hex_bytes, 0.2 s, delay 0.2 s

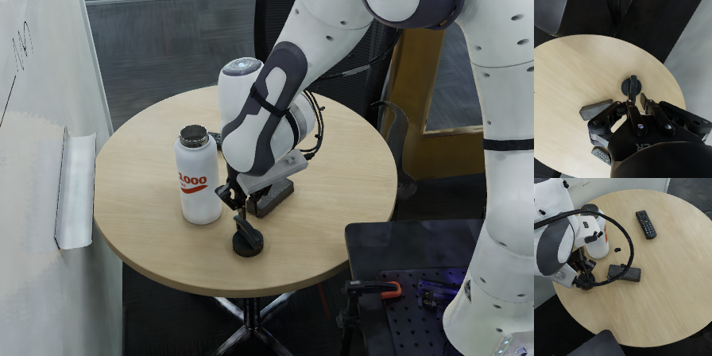R -48 898 904, 0 100 -1, -83 0 -56, 23. Camera 1010, -1 67 75, 100 1 0

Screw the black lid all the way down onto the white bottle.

8068038CF8008008006D5
